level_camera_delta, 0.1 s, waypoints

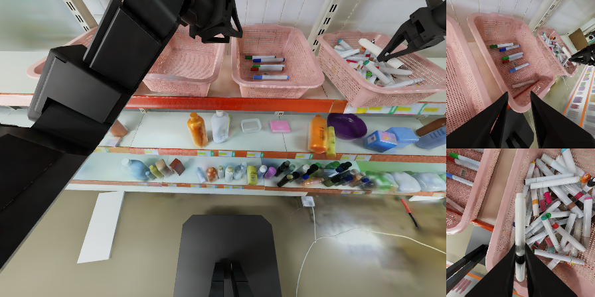R 422 200 390, -15 93 32, 94 3 35, 14. L 23 163 415, 66 62 42, 74 -47 -48, 38. Base. Camera 338, 0 87 50, 100 0 0

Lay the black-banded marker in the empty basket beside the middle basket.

R481500503501509500486 L502501505497500498499 B500500500
